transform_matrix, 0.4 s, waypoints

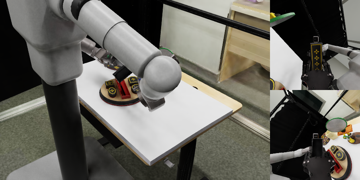R 322 -92 219, 50 87 1, 44 -24 -87, 48. L 296 -72 199, -6 -97 24, -43 25 87, 54. Camera -359 -932 783, 51 66 -55, 79 -61 0
right matrix: 0.752 0.435 0.495 0.322 -0.432 -0.242 0.869 -0.092 0.498 -0.867 0.006 0.219; gripper: 0.048
left matrix: 0.899 -0.435 -0.059 0.296 0.055 0.245 -0.968 -0.072 0.435 0.867 0.244 0.199; gripper: 0.054

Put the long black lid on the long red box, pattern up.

right matrix: 0.752 0.434 0.497 0.322 -0.432 -0.244 0.868 -0.093 0.498 -0.867 0.004 0.219; gripper: 0.004
left matrix: 0.899 -0.434 -0.060 0.296 0.055 0.248 -0.967 -0.073 0.435 0.866 0.247 0.200; gripper: 0.003
